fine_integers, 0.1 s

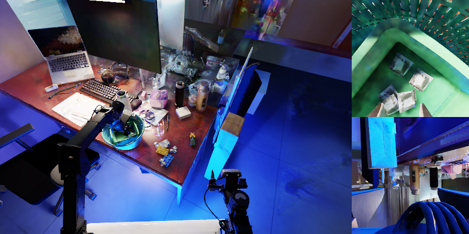R 238 -301 88, 96 1 -27, 0 100 4, 88. L 500 189 58, 25 -13 -96, -45 -89 0, 31. Camera -58 -69 839, 65 -3 -76, -3 -100 1
23821,-30126,8813,274,18411,323,8776,50018,18892,5831,29611,-6996,4302,3053

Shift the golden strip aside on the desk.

23823,-30126,8811,274,18410,324,8780,49367,18059,9347,29622,-6964,4271,7050
